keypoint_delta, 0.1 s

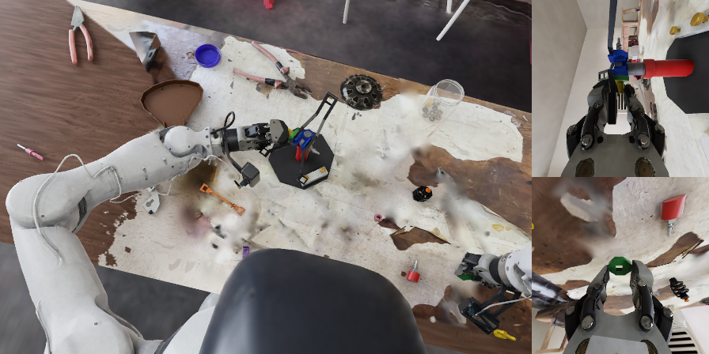R 483 806 34, -5 100 3, -78 -6 63, 36. L 44 718 356, 99 -2 12, 2 100 2, 16. Camera 868, 0 95 32, 100 0 0

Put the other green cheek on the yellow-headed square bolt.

R485489511451497542508497497 L500500500500485500500516500
